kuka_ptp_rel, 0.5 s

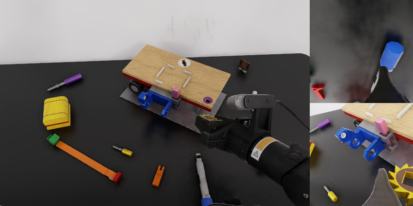R joints 39 86 -25 9 -34 24, 314 -83 126, 76 48 -44, 31 -86 -40, 43. L joints -83 112 -74 30 55 70, 143 -69 69, 41 -5 -91, -19 97 -14, 42. Camera 14 19 567, 62 2 -78, -1 -100 -3

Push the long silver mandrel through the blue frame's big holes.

R: GRIP(0.0)
L: PTP_REL {A1 -1.01, A2 3.25, A3 -4.09, A4 2.23, A5 3.48, A6 5.87}
L: GRIP(41.2)
